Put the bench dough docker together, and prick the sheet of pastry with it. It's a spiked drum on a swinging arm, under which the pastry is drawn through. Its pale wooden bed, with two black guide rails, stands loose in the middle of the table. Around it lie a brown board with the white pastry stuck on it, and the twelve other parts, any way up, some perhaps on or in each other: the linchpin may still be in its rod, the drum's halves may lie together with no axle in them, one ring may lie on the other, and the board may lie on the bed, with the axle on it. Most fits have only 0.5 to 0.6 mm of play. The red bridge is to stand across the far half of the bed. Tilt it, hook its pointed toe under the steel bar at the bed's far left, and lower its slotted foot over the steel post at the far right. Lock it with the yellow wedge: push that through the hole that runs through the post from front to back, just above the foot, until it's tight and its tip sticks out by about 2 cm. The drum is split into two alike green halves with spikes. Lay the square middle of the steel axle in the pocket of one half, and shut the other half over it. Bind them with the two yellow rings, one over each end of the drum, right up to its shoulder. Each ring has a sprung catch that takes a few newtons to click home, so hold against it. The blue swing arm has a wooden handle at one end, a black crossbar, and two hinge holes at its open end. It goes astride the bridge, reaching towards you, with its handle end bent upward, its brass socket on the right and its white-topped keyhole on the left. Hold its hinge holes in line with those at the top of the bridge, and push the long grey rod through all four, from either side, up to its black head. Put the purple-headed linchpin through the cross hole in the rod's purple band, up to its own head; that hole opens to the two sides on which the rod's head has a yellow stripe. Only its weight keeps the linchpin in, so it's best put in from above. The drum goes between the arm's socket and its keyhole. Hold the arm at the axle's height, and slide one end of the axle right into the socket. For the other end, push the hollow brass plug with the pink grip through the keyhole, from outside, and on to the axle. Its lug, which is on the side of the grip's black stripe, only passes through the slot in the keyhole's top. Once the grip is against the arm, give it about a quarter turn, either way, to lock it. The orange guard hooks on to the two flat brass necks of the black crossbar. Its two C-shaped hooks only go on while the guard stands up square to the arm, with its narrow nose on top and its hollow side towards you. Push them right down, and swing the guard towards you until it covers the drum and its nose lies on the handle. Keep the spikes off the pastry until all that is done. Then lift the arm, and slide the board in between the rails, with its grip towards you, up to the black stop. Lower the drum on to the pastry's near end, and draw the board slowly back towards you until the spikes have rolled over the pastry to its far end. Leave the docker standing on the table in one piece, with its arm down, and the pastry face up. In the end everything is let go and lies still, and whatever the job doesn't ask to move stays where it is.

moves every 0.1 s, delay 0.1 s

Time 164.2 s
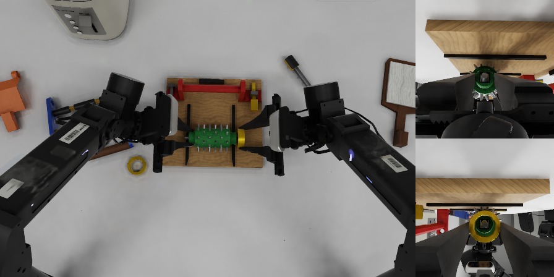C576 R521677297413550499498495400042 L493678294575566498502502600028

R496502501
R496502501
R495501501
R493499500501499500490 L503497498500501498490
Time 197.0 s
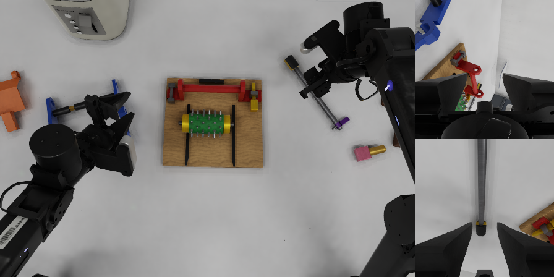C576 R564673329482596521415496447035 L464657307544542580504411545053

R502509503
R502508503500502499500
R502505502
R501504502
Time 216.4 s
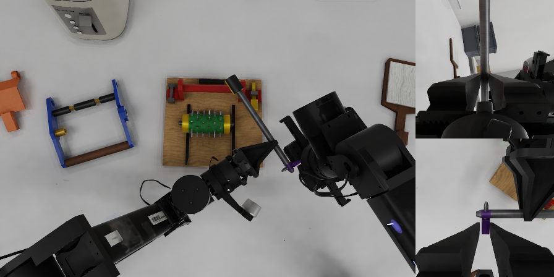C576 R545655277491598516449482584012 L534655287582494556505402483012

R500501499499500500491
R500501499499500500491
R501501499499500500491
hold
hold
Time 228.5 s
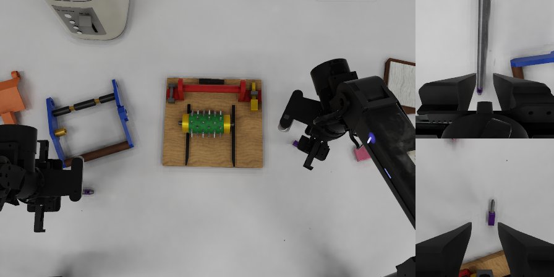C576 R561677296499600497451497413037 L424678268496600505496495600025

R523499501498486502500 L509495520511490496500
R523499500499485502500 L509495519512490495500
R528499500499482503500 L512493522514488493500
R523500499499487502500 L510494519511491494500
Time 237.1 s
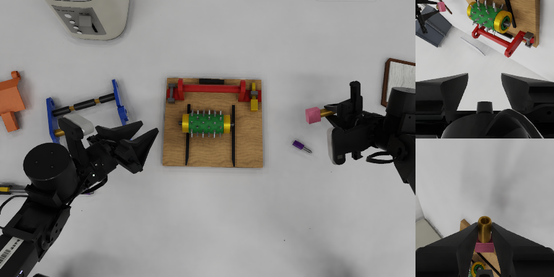C576 R567673311462575554518564425018 L475649294572531562435562544049

R465470504520492512490 L516495489489504481500
R466468500520491512490 L516495488488504482500
R478475501515494508490 L510496492492503489500
R479475498514494508490 L509496491492503489500
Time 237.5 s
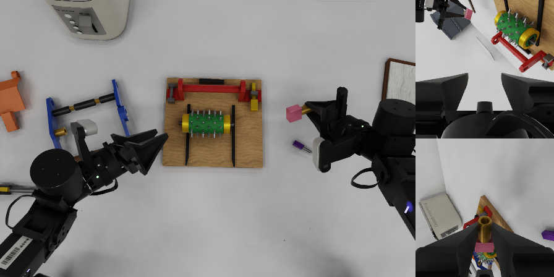C576 R555666311447557563515580441018 L480647291580522555453581536049

R476473493515492509490 L510497489490504487500
R479475495513493507490 L509498491492504490500
R480474492514493507490 L509497490492504490500
R478473486515492508490 L510497488490505489500
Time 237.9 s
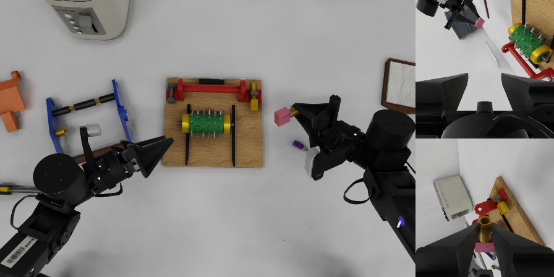C576 R547661307437543565513588453018 L484646288585516550466590528049

R481475488512492508490 L508497489492505491500
R482474487513492508490 L507497489491505491500
R480474481514491508490 L509497487489506490500
R482476483512491507490 L508498488491505491500
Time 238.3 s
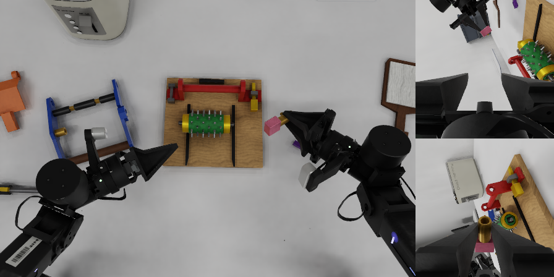C576 R540655301427530562509594466018 L487645284590511543479596519049

R484475481513491507490 L507498488491505491500
R484476476513491507490 L507498486489506491500
R485477478512491506490 L506497487490506492500
R484478480512492506490 L509498488491506493500
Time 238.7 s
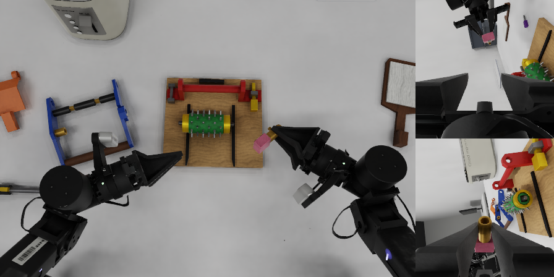C576 R533650292418517555505597478018 L489644280593505535492599507049

R484481481511493506490 L512499490491506494500
R487483485509494505490 L510499492493505495500
R487485496507497503490 L511499498496502497500
R487489504505500502490 L514499502
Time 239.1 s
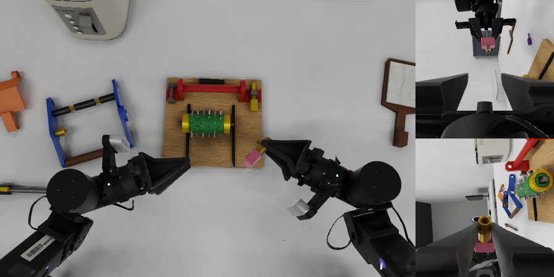C576 R527646285412508547502599488018 L493643277596502529499600497049

R488491508504502502490 L513500504
R491490508504502502490 L510500504500500500500
R493489507504502502490 L508500503
R497490506503502502490 L505501502
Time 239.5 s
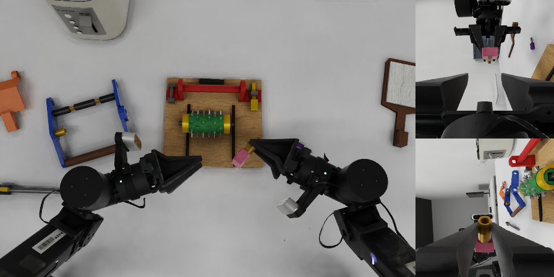C576 R522646286411507545502599489018 L498643278596501527500600496049

R497491506503502502490 L504501502
R496491507503502502490 L505501503
R495490507503503502490 L507501503
R495490508503503502490 L507501503
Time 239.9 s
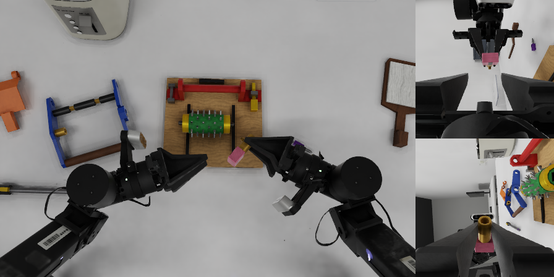C576 R520646287411506545501599489018 L501643278596501527500600496049

R498491507503502501490 L504501502
R500491505503502501490
R501491503503502501490
R501492503503502501490
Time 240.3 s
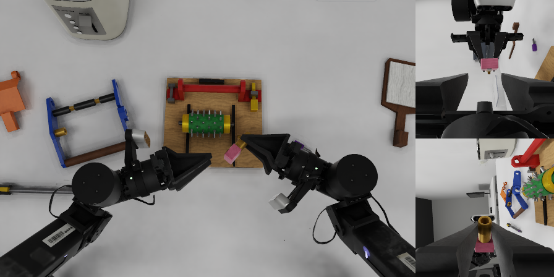C576 R518646288411506545501599489018 L502643279596501527500600496049

R502492504503502501490
R502492504504502501490
R501493503503502501490
R501494502
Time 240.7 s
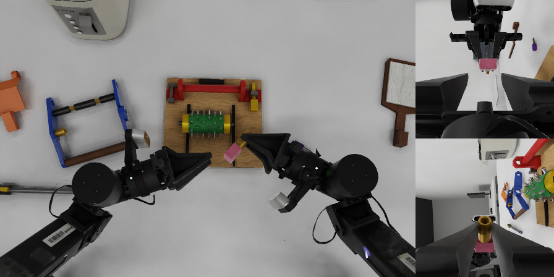C576 R518645288411506546501599490018 L502643279596501528500600496049

R501497501
hold
hold
hold
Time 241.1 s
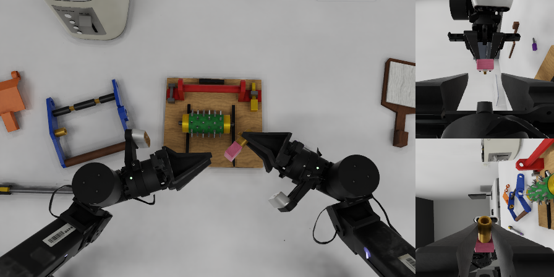C576 R519644289412504547500600491018 L502643279596501528500600496049

hold
L504500501
L509500502
L513499504
L514498505500499499500
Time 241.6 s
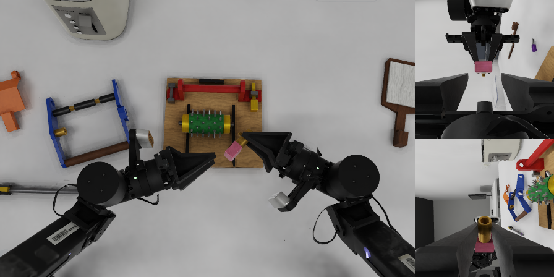C576 R519644289412504547500600491018 L504644279596502527499600496049

L509498504
L507498504
L508498504
L509499503
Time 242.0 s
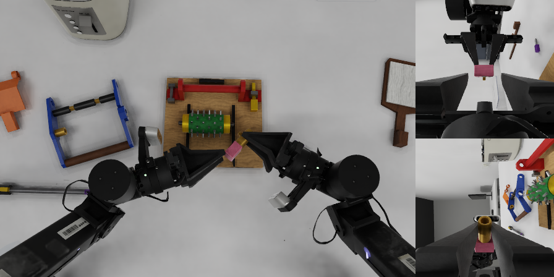C576 R519644289412504547500600492018 L508644281596501528500600496049

L507499503
L506499503
L507498503
L507498503
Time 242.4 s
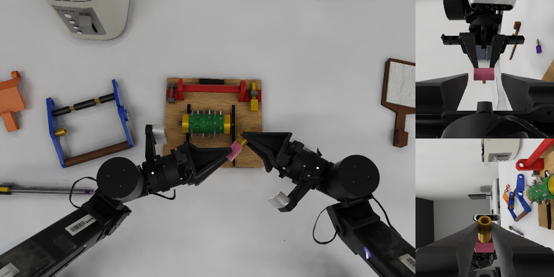C576 R519644289412504547500600491018 L511644281596501528500600496049

L504499502
L502500501
hold
hold
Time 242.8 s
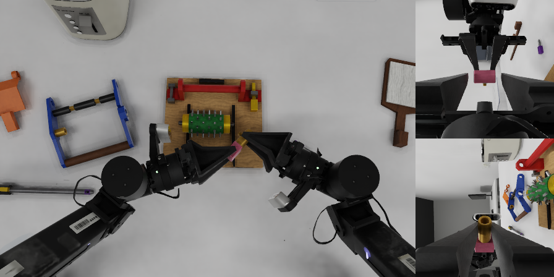C576 R519644289412504547500600491018 L512644282596501528500600496049

hold
L500499501499500499460
L500500500499500500460
L500499500500500500465
L500500500500500500471
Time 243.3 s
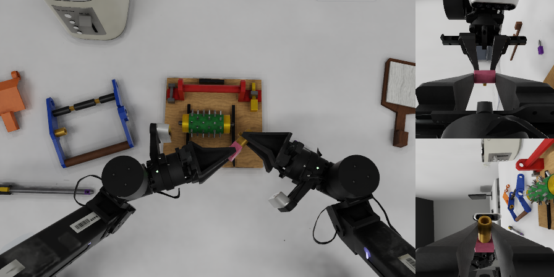C576 R519644289412504547500600491018 L513644282596501528500600496030

L500500500500500500471
L500500500500500500471
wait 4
R500500500500500500521
R500500500500500500521
R500500500500500500516
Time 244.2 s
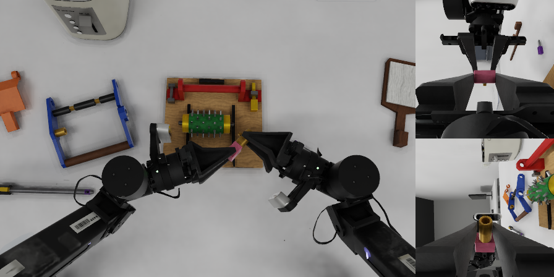C576 R519643289412504547500600492029 L513644282596502528500600495030

hold
R500502500
hold
hold
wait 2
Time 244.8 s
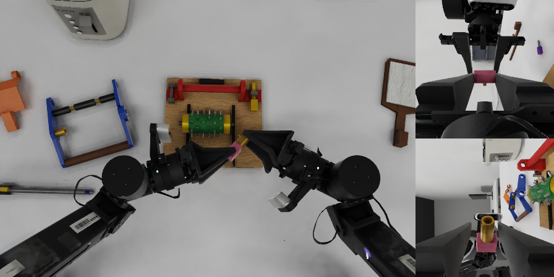C576 R519643289412504547500600492037 L513644282596501528500600495030

hold
hold
R505501498
R510500495
R518499490
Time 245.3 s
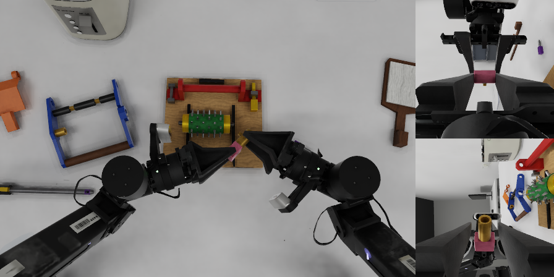C576 R520644288412504547500600491037 L513644282596501528500600496030

R524498486
R520497489495499503500
R514496492490500505500 L500501500
R508495497484501507500 L497505501504500504490
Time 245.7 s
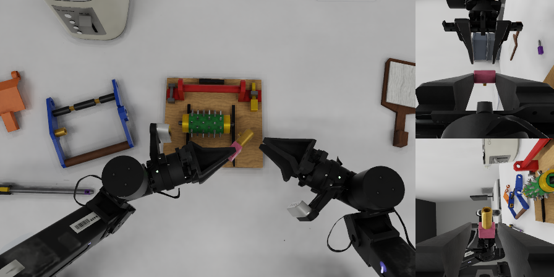C576 R528643285413504548498599489037 L513644282596501528500600496030

R505494501481502509500 L494509502508500507490
R503494503480503510500 L489515504512500511490
R503492504480504510500 L487518503515501514490
R504492504480504510500 L486520502517502515490
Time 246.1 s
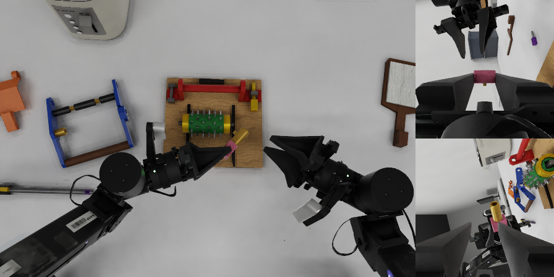C576 R530641285414505550486593467037 L510647283595507530491599506030

R504492504480504511500 L485520501517503515490
R504493504480504511500 L484520499517504515490
R505491504481505511500 L484519499517504515490
R505491503481505511500 L484520497517506515490
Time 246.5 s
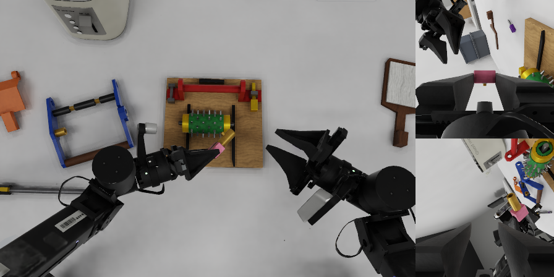C576 R531638286415507553473580446037 L505653284594518530474593526030

R505491503481504512500 L484520497516506515490
R505492503481504512500 L484519495516507515490
R505491502482505512500 L483518494516508514490
R505491502482505512500 L483518493516509514490
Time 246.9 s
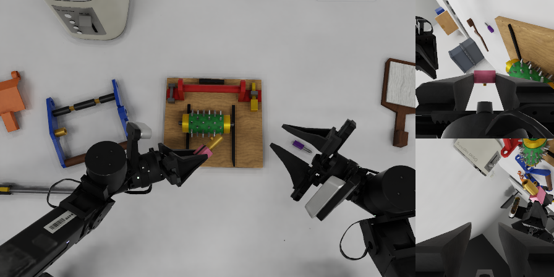C576 R533636287418508556459560431037 L499660283591529529460579546030

R505491502482505512500 L483518492516510513490
R505491501482505512500 L483517490516511513490
R506491501482505512500 L482516489516511512490
R506491501482505513500 L482515487516512511490
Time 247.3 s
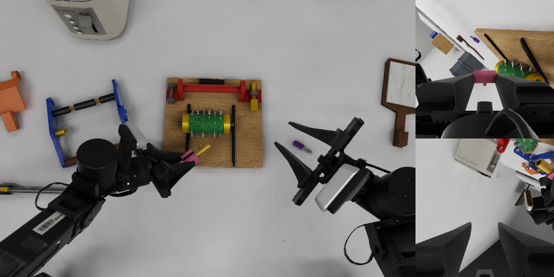C576 R535634288420509560447535423037 L492666281589538526454561565030

R506491500483505513500 L483515486516513511490
R505490500484505513500 L484514485515514510490
R505490500484505513500 L483513484515515509490
R506490499483506514500 L483512482515515508490
